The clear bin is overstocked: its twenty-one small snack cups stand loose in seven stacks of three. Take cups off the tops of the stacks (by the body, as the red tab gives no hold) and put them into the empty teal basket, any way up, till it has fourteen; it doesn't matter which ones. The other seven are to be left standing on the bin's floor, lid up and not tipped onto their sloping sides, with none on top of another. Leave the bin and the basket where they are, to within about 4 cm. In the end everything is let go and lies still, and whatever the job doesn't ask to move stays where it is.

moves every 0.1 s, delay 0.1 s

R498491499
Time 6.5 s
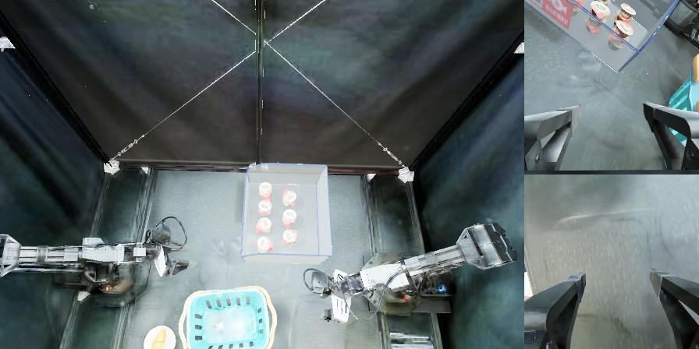C563 R551793281458586472517538591062 L448788321584553514460543581063

R497483499
R494458498
R492437498
R489430508501504502500
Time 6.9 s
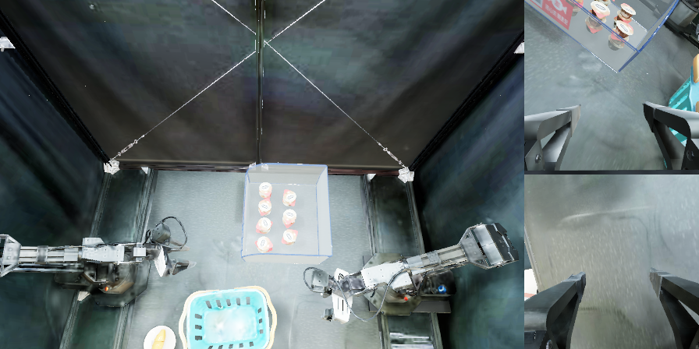C563 R551786281460588472519537591062 L448788321584553514460543581063

R486432519502509500500
R476450539503517498500
R468468554504522497500
R461484564505528495500
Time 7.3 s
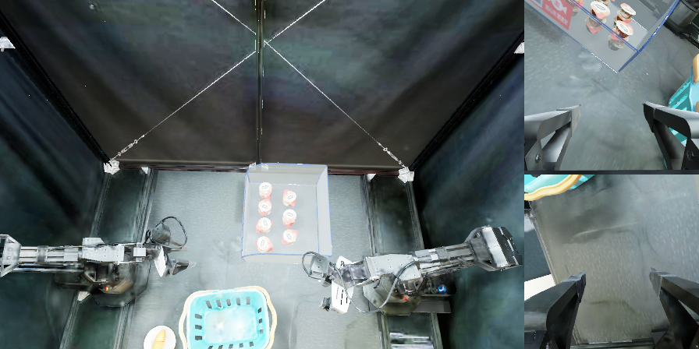C563 R547768289460589480531534589062 L448788321584553514460543581063

R458490566505530494500
R457493567504532492500
R457494568503534492500
R457495569502535491500
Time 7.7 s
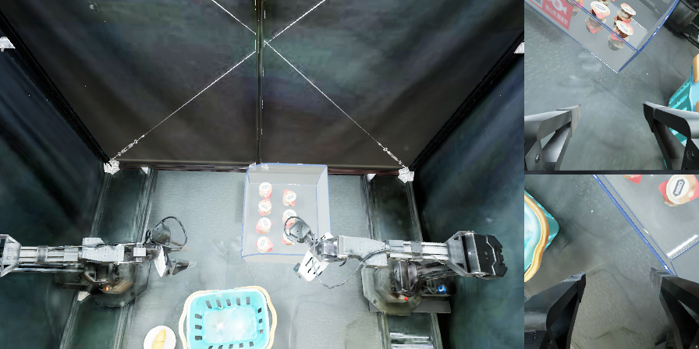C563 R533767312467594498566525571062 L448788321584553514460543581063

R457495569502535491500
R458494568501533492500
R459494569500532492500
R465503563499528494500
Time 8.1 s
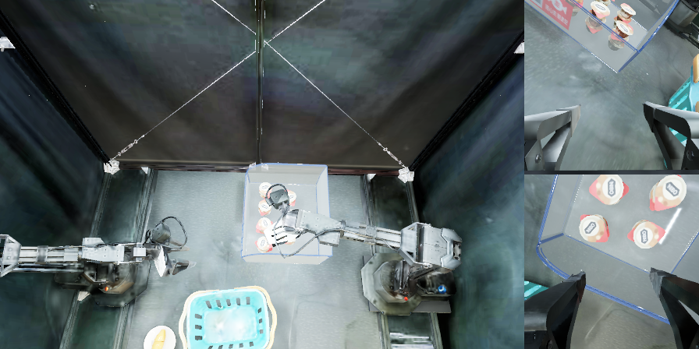C563 R519769336482598510592513537062 L448788321584553514460543581063

R471513556499525496500
R479527539500518498500
R485535525500513499500
R489527513501507501500
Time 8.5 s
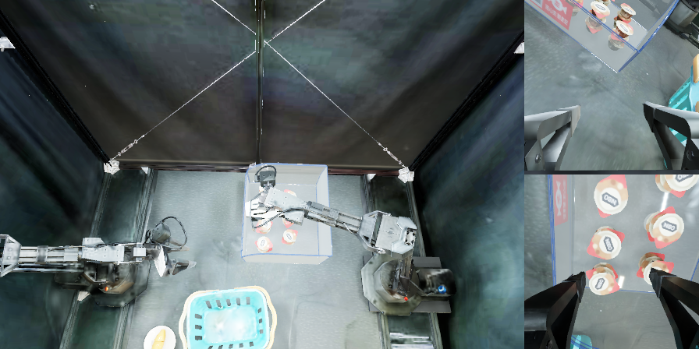C563 R511777351493599511599505511062 L448788321584553514460543581063

R492515509502503503500
R496502506502501503500
R499496504
R500493504
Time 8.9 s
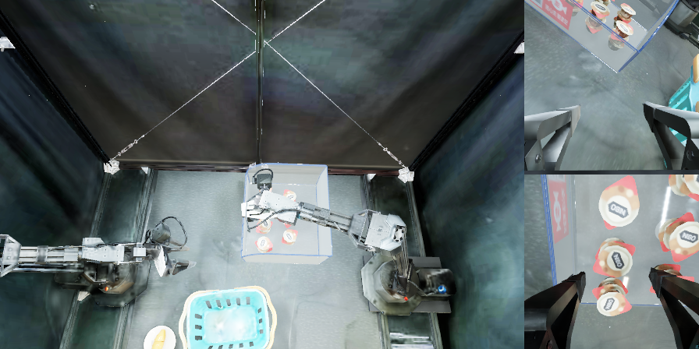C563 R508787354494599511600505505062 L448788321584553514460543581063

R501492504
R501491504
R501491504
R501492503
R500492501
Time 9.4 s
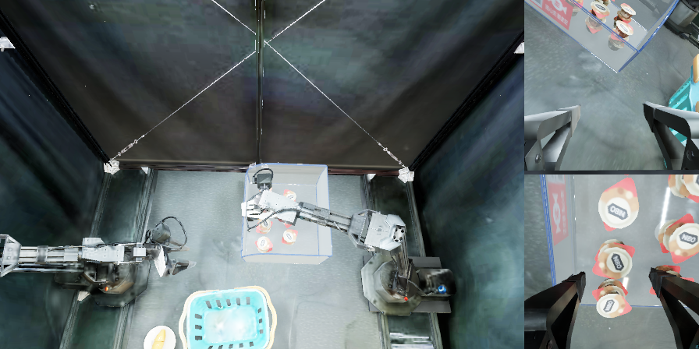C563 R508787354494599511600505505062 L448788321584553514460543581063

R499492501
R500495501
R500497500
R500498501
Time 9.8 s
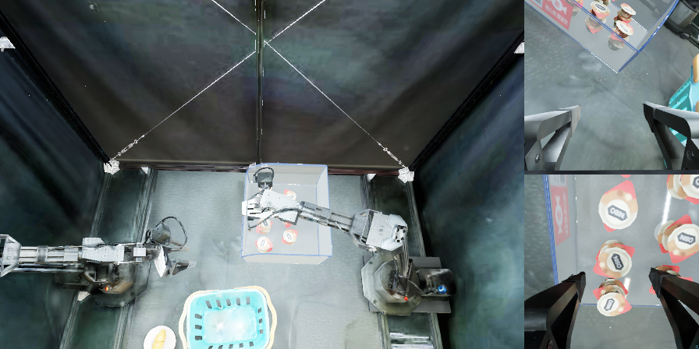C563 R508786355493599512600506505062 L448788321584553514460543581063

hold
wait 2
R501508498
R503515496499499499500
R502527495500498500495
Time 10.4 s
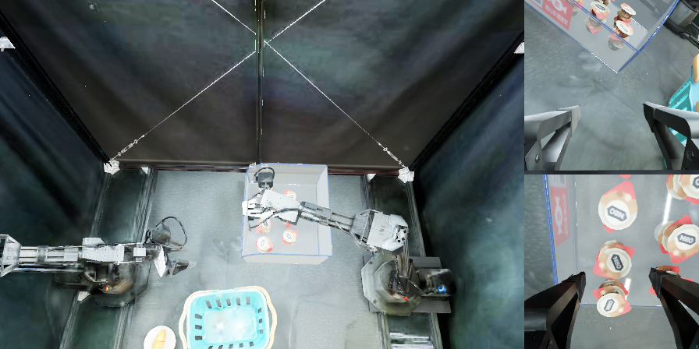C563 R508787355493599512600507505062 L448788321584553514460543581063

R502536494500498499495
R499541494
R498545495499498499500
R498542495499498498500
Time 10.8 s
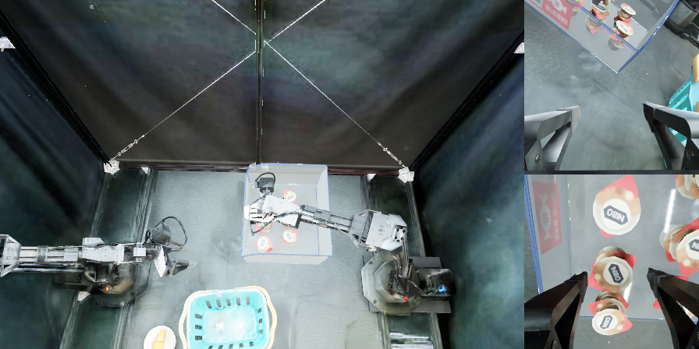C563 R509795355492599513600508505058 L448788321584553514460543581063

R497536496
R498524496
R499516495
R500511494
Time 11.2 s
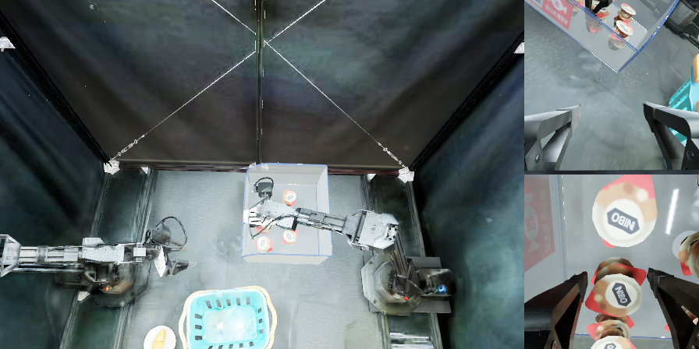C563 R508805355491599513600508506058 L448788321584553514460543581063

R501509495
R500507495499499499494
R500504497499499499494
R500502499499499500488
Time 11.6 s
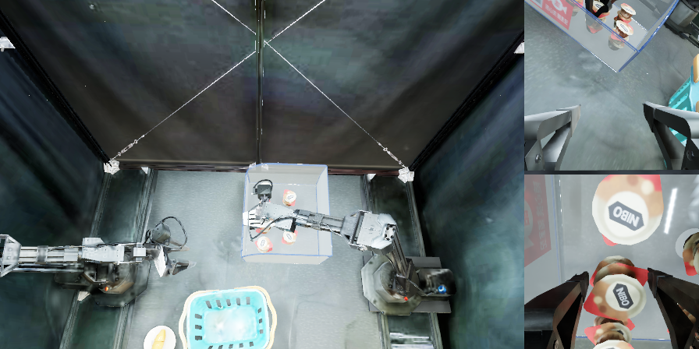C563 R508807354493599512600507507056 L448788321584553514460543581063

R500501500500499500488
R501501500500500500488
R501500500500500500488
R498491501500500500488
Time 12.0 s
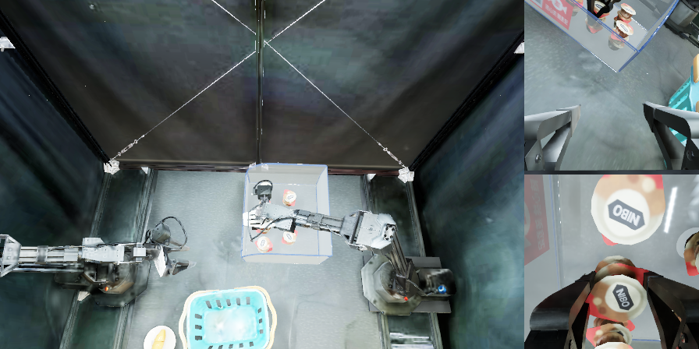C563 R508807354493599511600506507038 L448788321584553514460543581063

R496482502500500500488
R494457502500499501488
R493436503501499502488
R492419499501497504494
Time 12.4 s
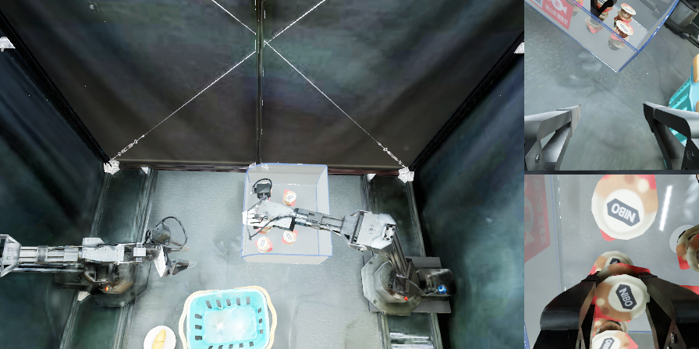C563 R508802353496599510600504507030 L448788321584553514460543581063

R491412494501496506494
R487424475501495507494
R484437458501495507504
R476458439500493506500
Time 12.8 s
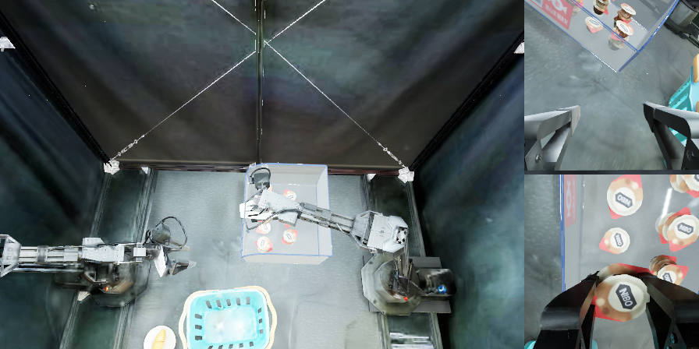C563 R506779349493599510599506512030 L448788321584553514460543581063

R471473430500493507500
R469483427500493507500
R468487427500492507500
R469493429499493506500
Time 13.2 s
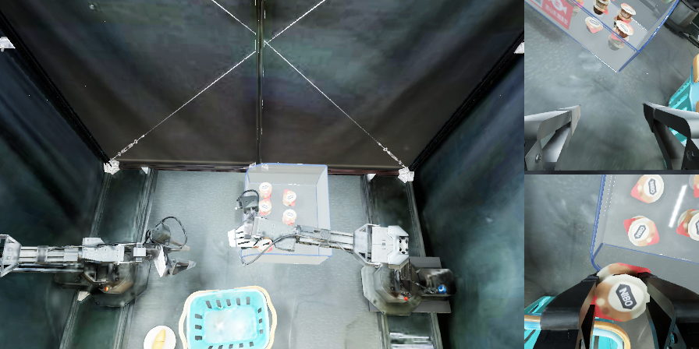C563 R496772325486599509597512521030 L448788321584553514460543581063

R469498430499493505500
R470504430499494505500
R471507430499494505500
R472509437499495504500
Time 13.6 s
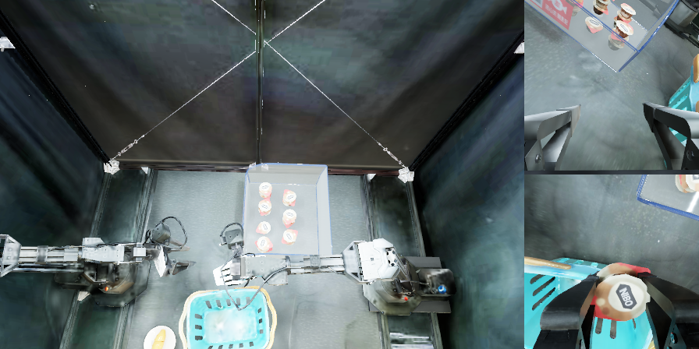C563 R486774299482598506594516529030 L448788321584553514460543581063

R473509444500496504500
R480506462500498503500
R485502475500499503500
R491497489500501503500
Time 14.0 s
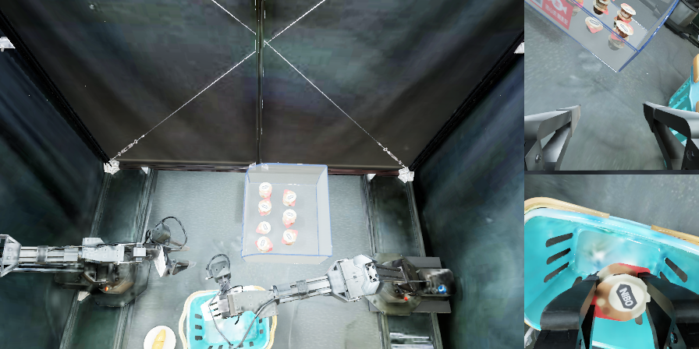C563 R479779282480598505592517534030 L448788321584553514460543581063

R494494498500501503500
R496492500
R496492501
R496491501
R496491501
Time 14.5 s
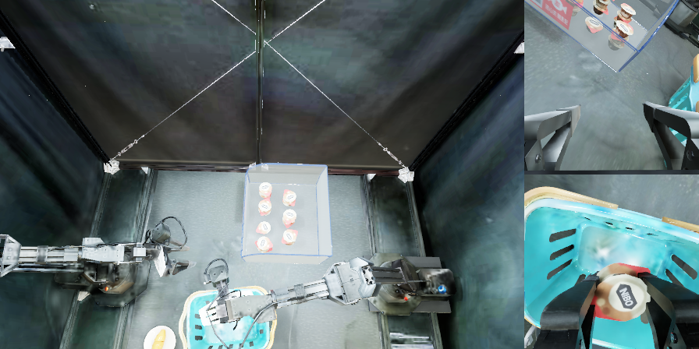C563 R478780279479598505592518534030 L448788321584553514460543581063

R497494501
R499496501
R499497501
R499497500
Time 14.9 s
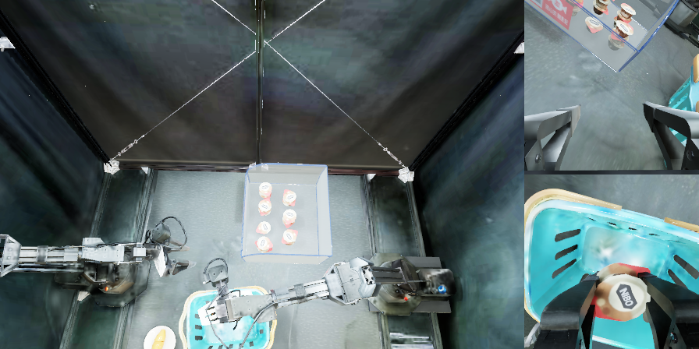C563 R477779279478597505592519534030 L448788321584553514460543581063

R499498500
hold
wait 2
R502509500
R502516499
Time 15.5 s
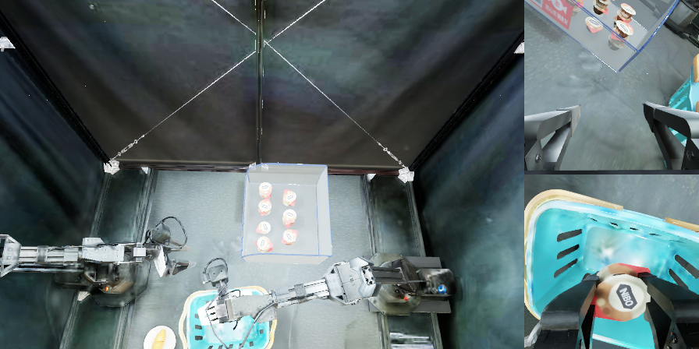C563 R477778279477597505592520534030 L448788321584553514460543581063

R501535497
R499549496
R497557494
R497563494
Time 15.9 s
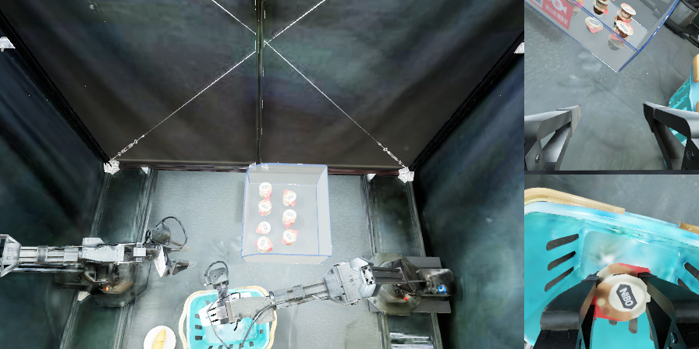C563 R475789279476597504592522533030 L448788321584553514460543581063

R497557494
R496549494
R498535496
R499525497
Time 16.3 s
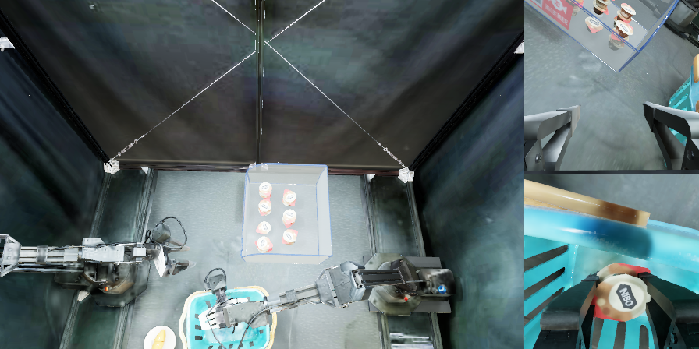C563 R473806277476597504592521533030 L448788321584553514460543581063

R500514497
R500508497
R501504497500500500519
R500502497500500500519
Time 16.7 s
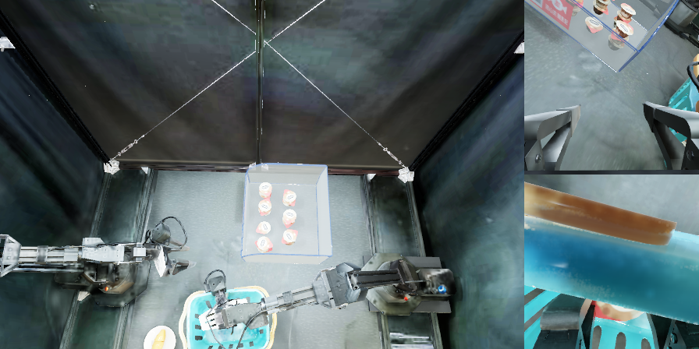C563 R473811277477597505592520533033 L448788321584553514460543581063

R501502497500500500512
R501503497
R501494497
R500485499
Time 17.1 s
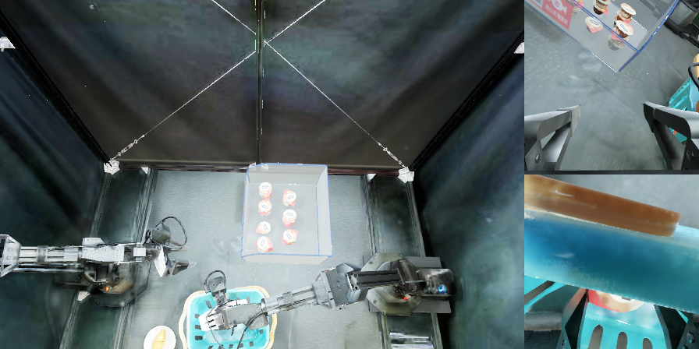C563 R473810277477597505592520533048 L448788321584553514460543581063

R502460501
R504438502
R506418505499493501514
R508410508499486501514
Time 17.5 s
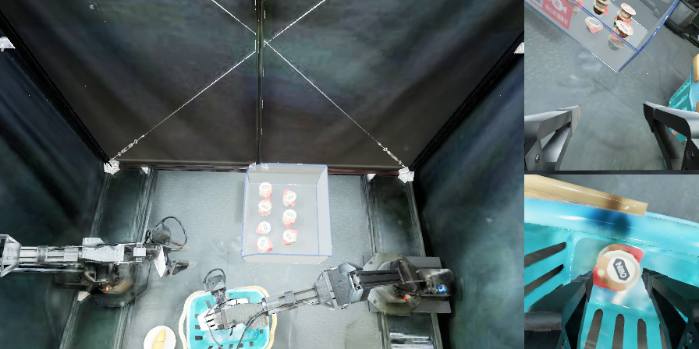C563 R474803277479598506593518533048 L448788321584553514460543581063

R516419524499478501508
R522431543500473501500
R525456564500467500500
R527478576501463499500
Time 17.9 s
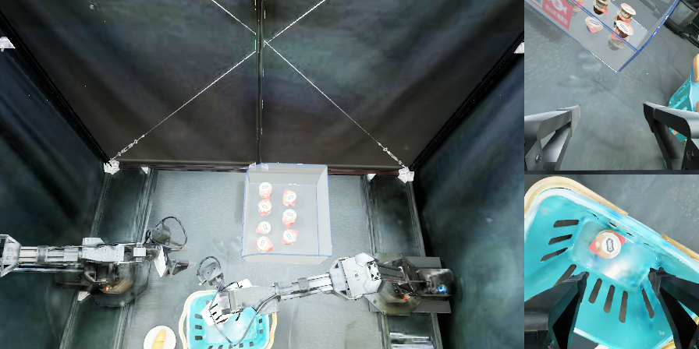C563 R479775284479598499576518562061 L448788321584553514460543581063

R527493581501460498500
R527498579502458499500
R527500576502456499500
R526501573501456499500
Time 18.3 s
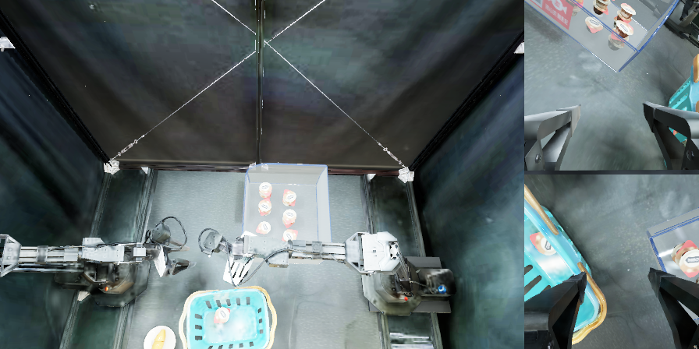C563 R487772308484598492540514591061 L448788321584553514460543581063

R526501573501456500500
R528502574501456500500
R528502574501458501500
R527504574500460501500
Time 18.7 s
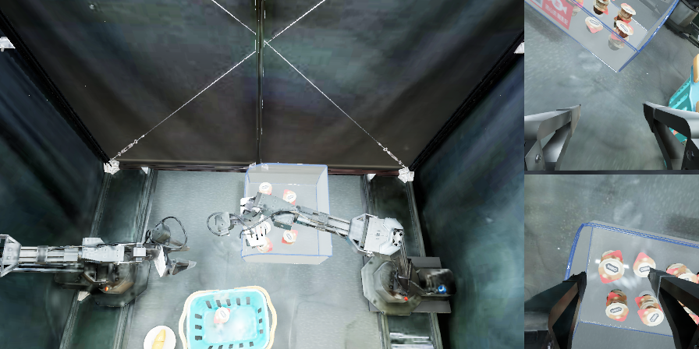C563 R497773338491599488474509596061 L448788321584553514460543581063

R526515571500465501500
R526524569500468501500
R519538552499477501500
R512548537498485501500
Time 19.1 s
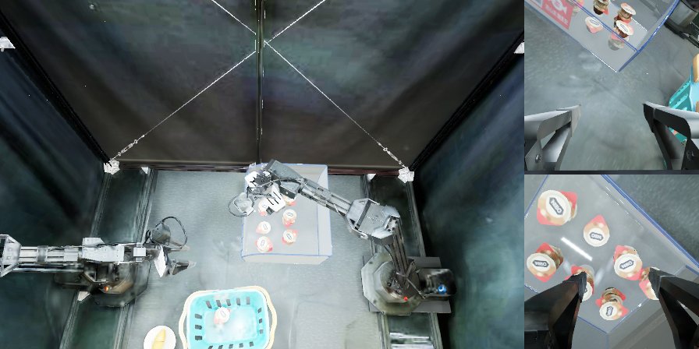C563 R507779363496599488434506575061 L448788321584553514460543581063

R504542518498493501500
R501534506498498500500
R501521501
R502512498
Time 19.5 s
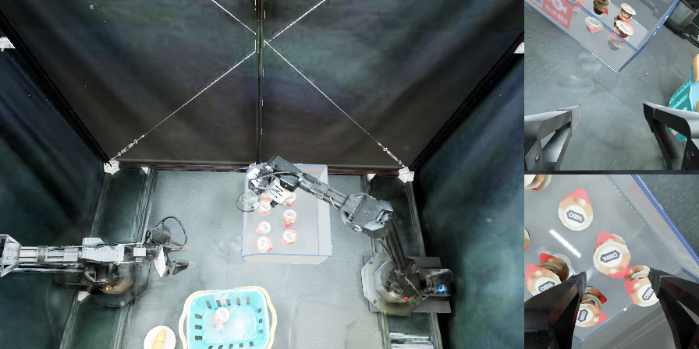C563 R508789371496599488427505568061 L448788321584553514460543581063

R503508497497500499500
R503507497497499499500
R503506497
R503505498
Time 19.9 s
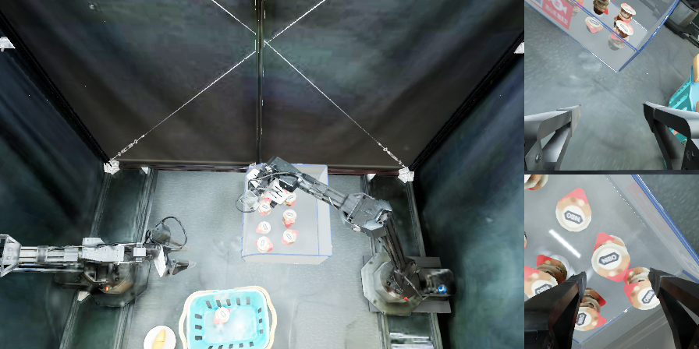C563 R508791371496599488427505568061 L448788321584553514460543581063

R503504499
R503503500
R502502500
hold
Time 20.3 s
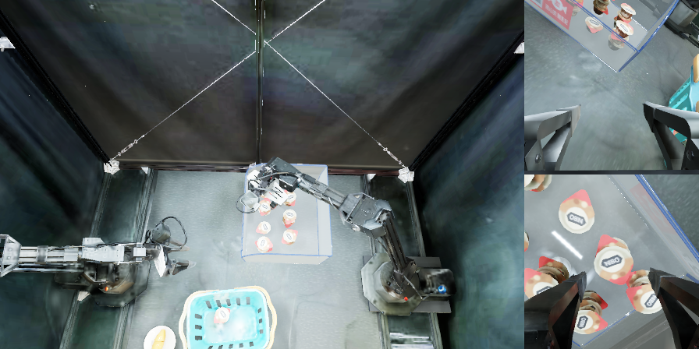C563 R508792370496599486427506568061 L448788321584553514460543581063

hold
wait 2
R501508498
R501514495
R500526495500500500496
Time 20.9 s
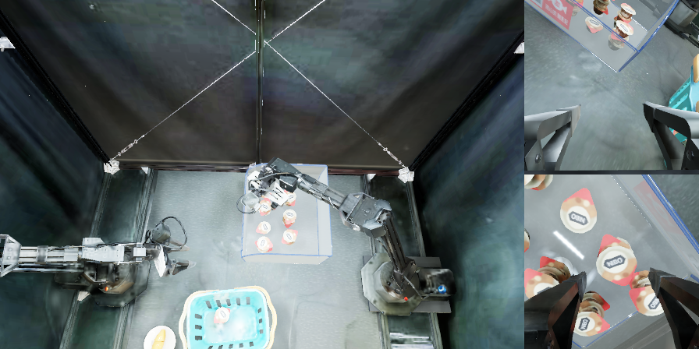C563 R509794370497599486427508568061 L448788321584553514460543581063

R499533495
R497532496
R495527498
R495515498
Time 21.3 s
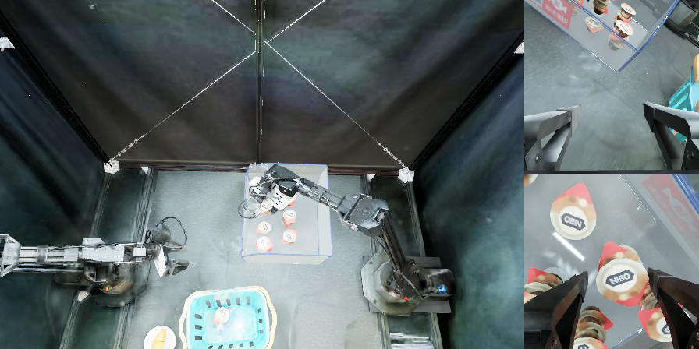C563 R509805370497599486427508568058 L448788321584553514460543581063

R496506497
R496500497
R497500497
R497500497501499500494
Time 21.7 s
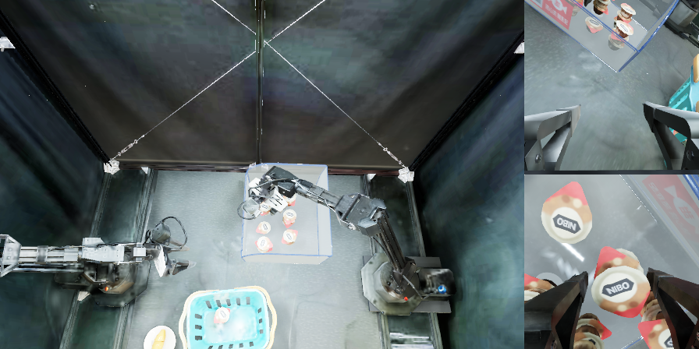C563 R509807370497599486428508569058 L448788321584553514460543581063

R497500497501499500494
R498500497500499500488
R498500498500500500488
R499500499500500500488
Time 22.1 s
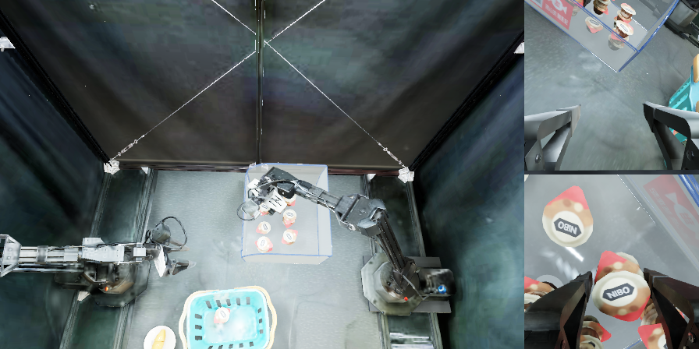C563 R508807369497599486427507568046 L448788321584553514460543581063

R500499500501500500488
R498491501500500500488
R497482502500500500488
R495458503501500501488
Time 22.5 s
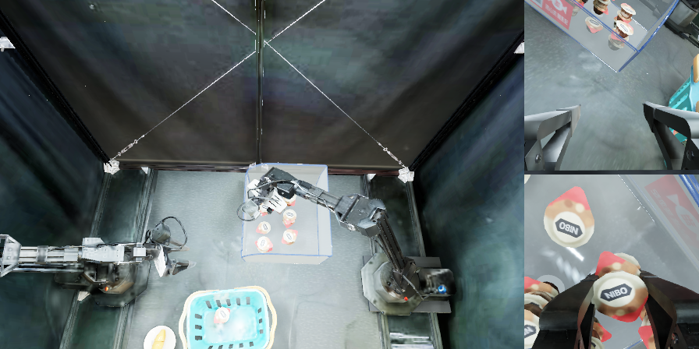C563 R508807369497599486427508568032 L448788321584553514460543581063

R495438503501500502488
R495421499502497503494
R493411495503495504494
R491423474503493504494
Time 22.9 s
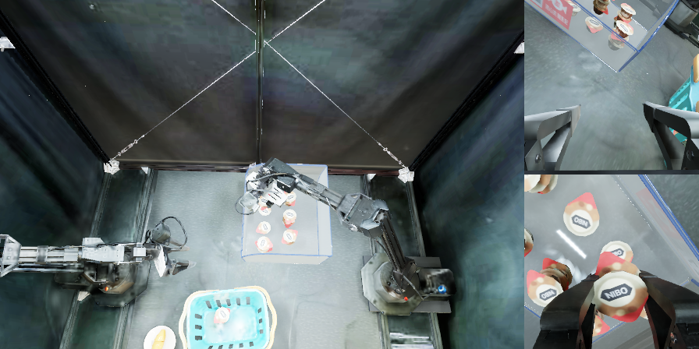C563 R508790369499599485425509566030 L448788321584553514460543581063

R490436456503492504504
R484458437503491505500
R480473428503490505500
R480486425503489505500
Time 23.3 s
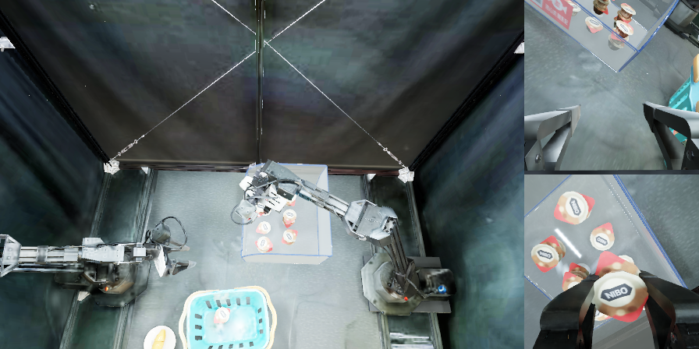C563 R503773353498599487419506558031 L448788321584553514460543581063

R481492426502488504500
R481493427502488504500
R481493427502488504500
R481492426502489505500
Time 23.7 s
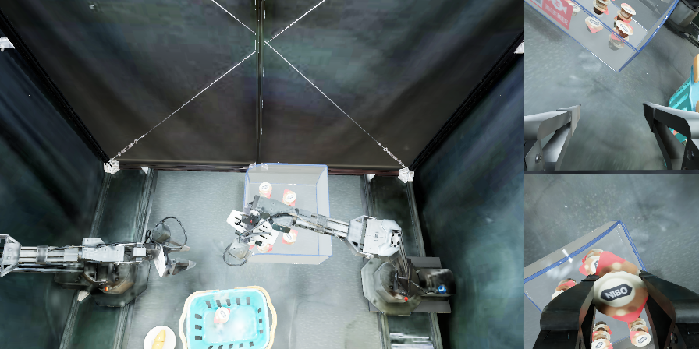C563 R495772326496599488410502545031 L448788321584553514460543581063

R481493426501489505500
R480495426501489505500
R477498427501489505500
R478504427501490504500
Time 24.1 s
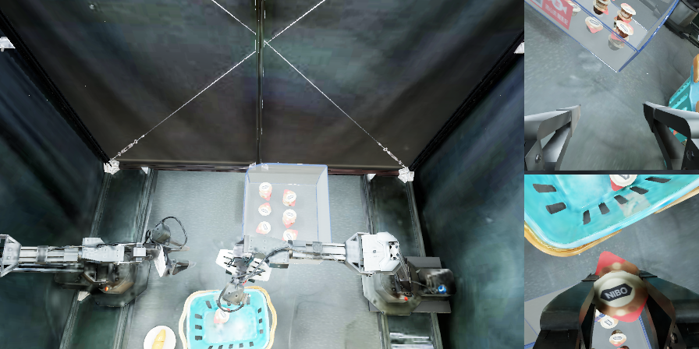C563 R490771302495599489405498532031 L448788321584553514460543581063

R478508427501491504500
R479511435501493504500
R480512442500494503500
R483507460500497503500
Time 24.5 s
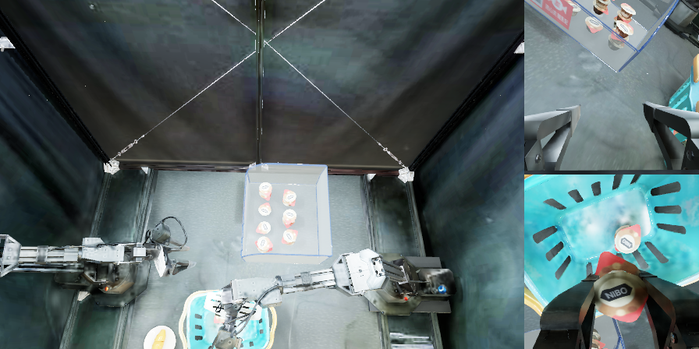C563 R482776274493599489402495519030 L448788321584553514460543581063

R487503474
R491498489
R495496497
R496494500
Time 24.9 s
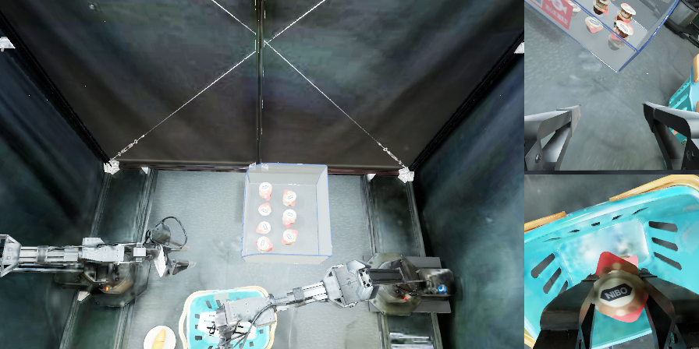C563 R479779265493599489402495517030 L448788321584553514460543581063

R497494501
R497493501
R497494501
R497494501
R497495501
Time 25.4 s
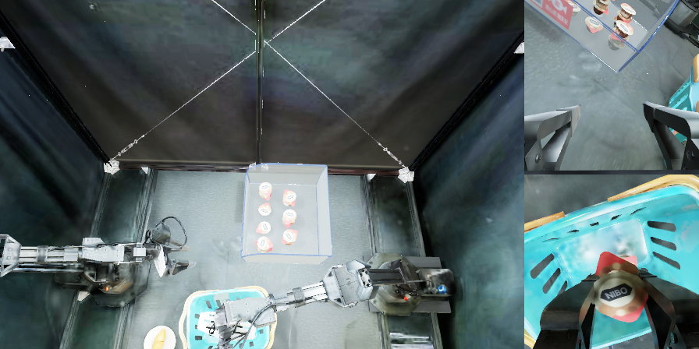C563 R479779265492599489402494517030 L448788321584553514460543581063

R499497500
hold
hold
R500507501
R501515501
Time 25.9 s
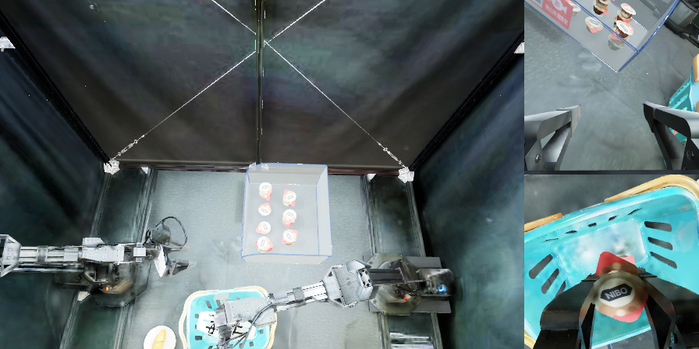C563 R478778265491599489402493518030 L448788321584553514460543581063

R500535502
R499549501500499500500
R496555501
R495558501
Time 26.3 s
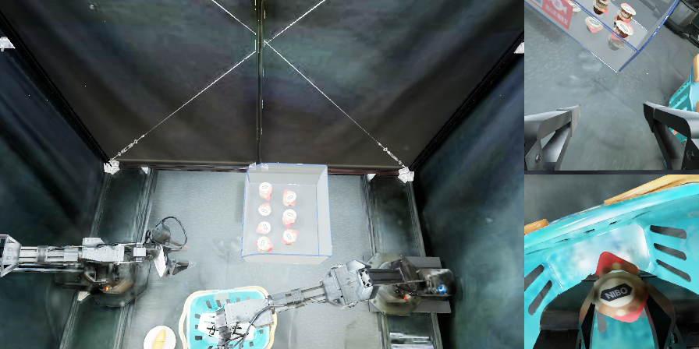C563 R477790264490599489402492518030 L448788321584553514460543581063

R495556502
R494550503
R496536503
R498526503
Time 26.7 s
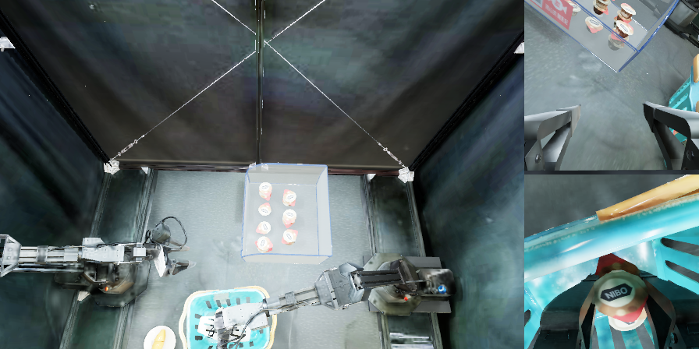C563 R474806264489599489402491518030 L448788321584553514460543581063

R499515503
R500509503
R500505503500499499519
R500503503500499499519
